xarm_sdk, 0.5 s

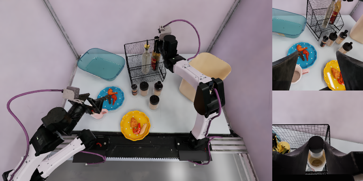R 557 -104 293, 97 21 -12, 22 -98 1, 32. L 167 224 310, 93 -36 -10, -34 -92 19, 86. Camera -124 8 849, 51 3 -86, 1 -100 -3
right.set_servo_cartesian([557.3, -103.8, 293.2, 174.2, -83.1, 18.2])
right.set_gripper_position(322)
left.set_servo_cartesian([166.9, 223.9, 310.2, 118.0, -77.6, 41.4])
left.set_gripper_position(850)

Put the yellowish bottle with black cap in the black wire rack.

right.set_servo_cartesian([556.4, -103.2, 280.1, 178.2, -84.6, 14.2])
right.set_gripper_position(0)
left.set_servo_cartesian([167.0, 223.9, 310.2, 118.0, -77.6, 41.5])
